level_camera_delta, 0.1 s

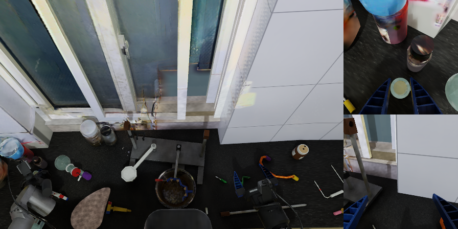R 291 1107 304, -27 26 93, 96 -3 28, 102. L -640 1247 333, -44 71 55, 78 0 62, 29. Camera 1316, -1 89 45, 100 2 0

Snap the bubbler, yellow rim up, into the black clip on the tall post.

L501500500500500500471
